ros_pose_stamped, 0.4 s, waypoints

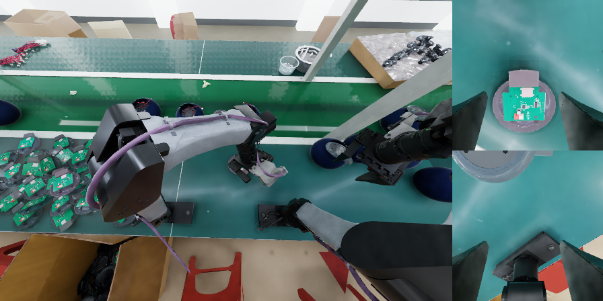R 150 -383 758, 14 -14 -98, -71 -71 0, 76. L 168 -79 654, -39 -30 -87, -64 76 2, 76. Camera 35 1 1145, 39 1 -92, 3 -100 0
right_pose: {position: {x: 0.1504, y: -0.3830, z: 0.7584}, orientation: {x: 0.919, y: -0.381, z: 0.090, w: 0.038}}
right_gripper: {position: 0.0756}
left_pose: {position: {x: 0.1684, y: -0.0787, z: 0.6540}, orientation: {x: 0.335, y: -0.907, z: 0.078, w: 0.244}}
left_gripper: {position: 0.0760}

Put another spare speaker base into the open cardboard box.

right_pose: {position: {x: 0.1506, y: -0.3831, z: 0.7585}, orientation: {x: 0.919, y: -0.381, z: 0.090, w: 0.038}}
right_gripper: {position: 0.0765}
left_pose: {position: {x: 0.1627, y: -0.0834, z: 0.6044}, orientation: {x: 0.332, y: -0.908, z: 0.080, w: 0.244}}
